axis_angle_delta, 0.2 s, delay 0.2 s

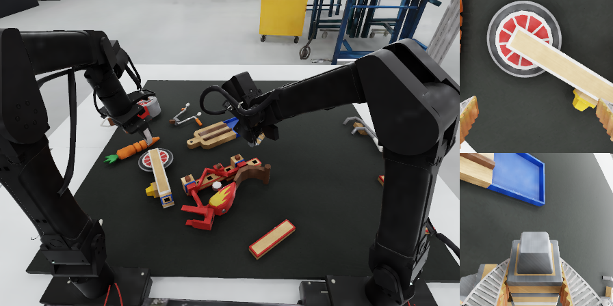R 417 -44 154, 80 -8 -59, 44 -59 68, 31. L 331 277 173, 18 -11 -98, -56 -83 0, 89. Camera -195 -3 566, 75 4 -66, 4 -100 -1

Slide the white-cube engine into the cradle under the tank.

right position: -5.4 3.5 1.8; rotation: -0.67 0.28 0.69 35.8; gripper: 0.0
left position: 0.0 0.0 0.0; gripper: 8.8
